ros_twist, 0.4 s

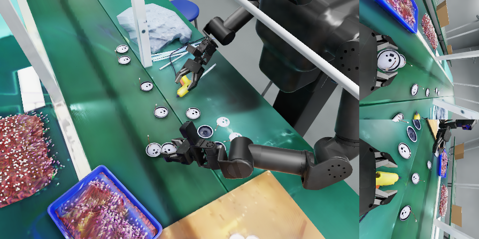R 225 -302 50, 78 27 -57, 33 -94 1, 66. L 442 -25 67, 47 -73 -50, -87 -47 -13, 66. Camera 644 456 963, -27 -52 -81, -88 48 -1

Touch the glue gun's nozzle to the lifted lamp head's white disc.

right_twist: {linear: {x: 0.012, y: 0.006, z: -0.038}, angular: {x: 0.00, y: 0.00, z: -0.01}}
right_gripper: {position: 0.058}
left_twist: {linear: {x: 0.000, y: 0.000, z: 0.000}, angular: {x: 0.00, y: 0.00, z: 0.00}}
left_gripper: {position: 0.056}
